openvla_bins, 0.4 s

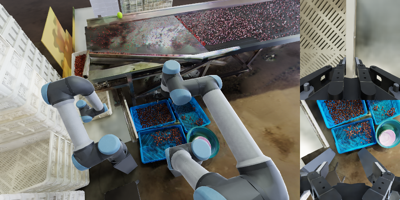R 95 11 794, 0 54 84, 100 7 -5, 85. L -603 165 1334, -4 46 89, 32 85 -42, 16. Camera 1292, 0 -56 -83

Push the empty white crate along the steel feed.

128 128 128 128 128 128 255 122 113 138 128 128 128 0
